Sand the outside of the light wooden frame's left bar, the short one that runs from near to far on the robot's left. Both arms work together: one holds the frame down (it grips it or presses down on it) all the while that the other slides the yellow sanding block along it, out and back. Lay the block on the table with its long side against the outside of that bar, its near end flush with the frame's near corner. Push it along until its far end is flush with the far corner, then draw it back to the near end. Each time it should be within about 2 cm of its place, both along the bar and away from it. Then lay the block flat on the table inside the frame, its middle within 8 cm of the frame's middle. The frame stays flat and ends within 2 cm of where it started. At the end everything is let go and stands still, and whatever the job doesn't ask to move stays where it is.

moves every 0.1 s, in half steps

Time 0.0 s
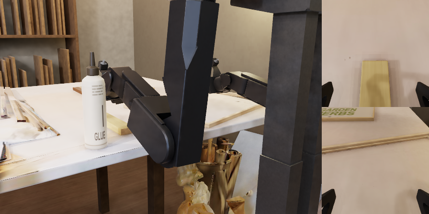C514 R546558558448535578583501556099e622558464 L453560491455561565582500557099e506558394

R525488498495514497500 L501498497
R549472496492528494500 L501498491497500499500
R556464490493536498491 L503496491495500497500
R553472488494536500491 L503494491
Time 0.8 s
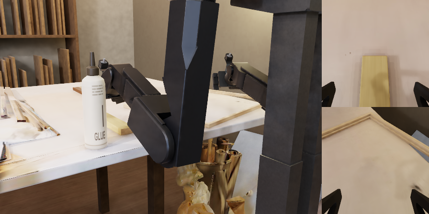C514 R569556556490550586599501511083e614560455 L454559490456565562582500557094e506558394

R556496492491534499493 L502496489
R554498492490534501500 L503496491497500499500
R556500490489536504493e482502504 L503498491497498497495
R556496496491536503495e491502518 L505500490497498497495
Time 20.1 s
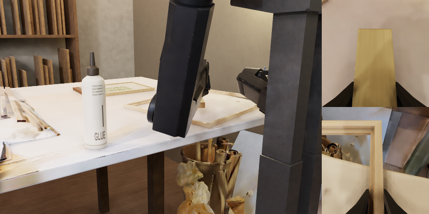C514 R609572548546573551574500433017e613560460 L537563538504572570600498497046e502550438

L515490575506526506500
L504496568504520505500
L509500564503520503500
L507502559505518503500e474458555
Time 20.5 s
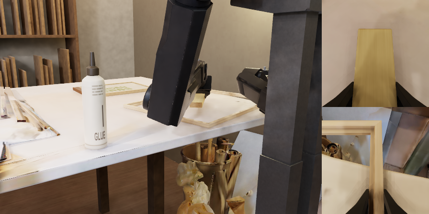C514 R609572548546573551574500433017e613560460 L543565549517571568598497479046e499544447

L500504555504514505500e476456553
L493498547504512507500
L494494538503508503500
L491494528505502503500
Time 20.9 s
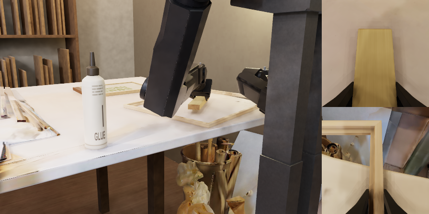C514 R609572548546573551574500433017e613560460 L545569554521572566596499471046e498539454

L488494521507500502500
L486496515e482482515
L487496513e480482515
L478492516506500506500
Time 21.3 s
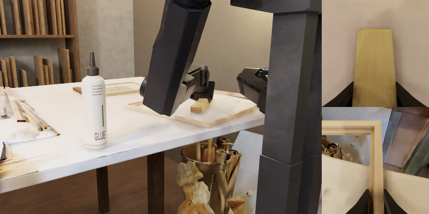C514 R609572548546573551574500433017e613560460 L548571554523571566595498469046e498538455

L472494516505496503500
L469498515503496503500
L469500515
L471498514e480484509
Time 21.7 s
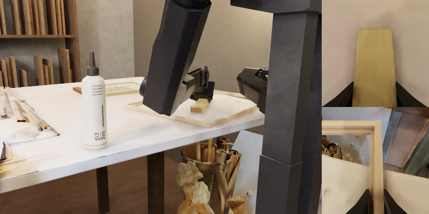C514 R609572548546573551574500433017e613560460 L548571555523570567595498469046e497538456

L468498513e480484509
L470500510502498506500
L467498509501496504500
L467498509501496504500
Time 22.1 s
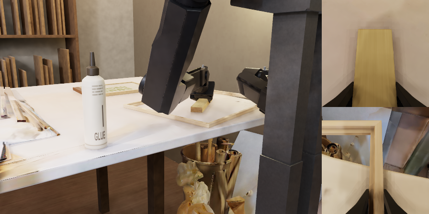C514 R609572548546573551574500433017e613560460 L548571556523570567595498469046e497537457

L469498508
L477498506
L491498503
hold
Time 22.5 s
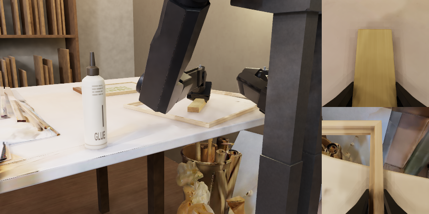C514 R609572548546573551574500433017e613560460 L545571556521570568595500470046e495536457

hold
R500500500500500500533 L498498501500500500533
R500500500500500500533 L498498501502500499533
R500500500500500500523 L501498502502500499523
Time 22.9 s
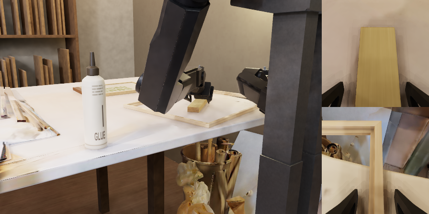C514 R609572548546572551574500433046e613560460 L544572556521571568596500471075e495536456

R500500500500500500505 L506496500500500500505
L507496502
L509494501
L507494502
R497476497 L505470496
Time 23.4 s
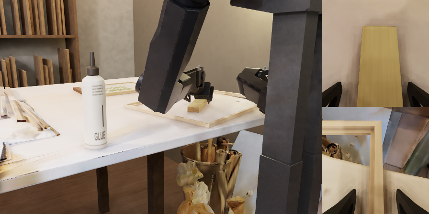C514 R609572548547572551574499433049e612560460 L543572556520572567596500471078e494536456

R494450496 L502446493
R485422488510500499500 L501410485513502496500
R475408481517500494500 L489398474521502495500
R472446480511498501500e444502472 L485438475516500497500
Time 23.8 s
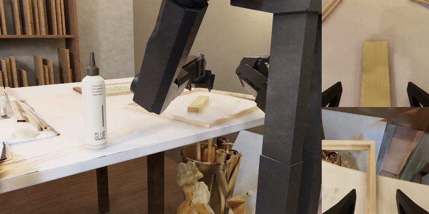C514 R609558545552566554574497433049e609560459 L543557553522566572596501471078e491536454

R478484491504498505500e460502482 L494478487508500497500
R490504495501502508500 L506504492
L504508494
L504508494
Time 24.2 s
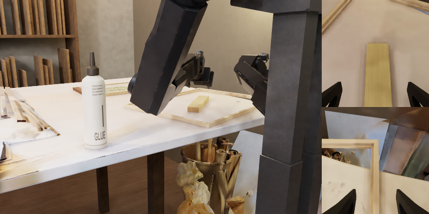C514 R607557545550566555574499433049e605560457 L542555553522565573596501471078e490536453

R496502501 L503506495
L503504495
hold
hold
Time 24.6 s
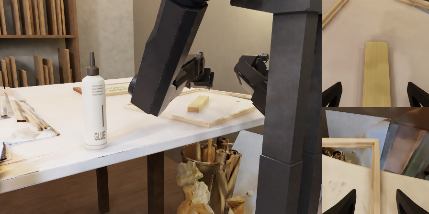C514 R606557545550567555575499433049e605560457 L543556552522565573596500471078e490537453

hold
hold
hold
hold
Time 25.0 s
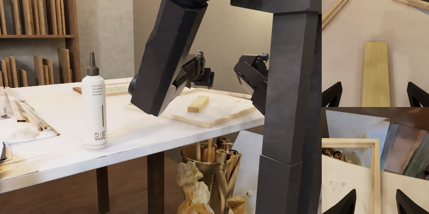C514 R606557545550567555575500433049e605560457 L543556552522565573596500471078e490537453

hold
hold
hold
hold
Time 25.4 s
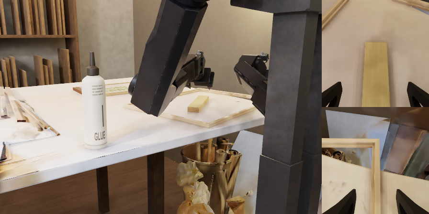C514 R606557545550567555575500433049e605560457 L543556552522565573596500471078e490537453

hold
hold
hold
hold
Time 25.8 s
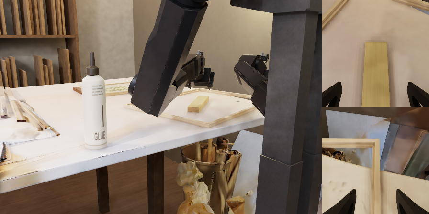C514 R606557545550567555575500433049e605560457 L543556552522565573596500471078e490537453

done
